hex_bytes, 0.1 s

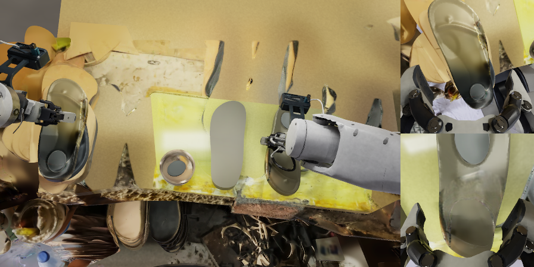R 272 848 330, 5 94 34, 99 0 -16, 118. L -283 686 334, 20 90 39, 96 -9 -28, 113. Camera 868, 5 92 39, 100 -6 0

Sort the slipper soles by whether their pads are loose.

7F57FD82A8008008000EA86D7E579E75E8F38CE08D
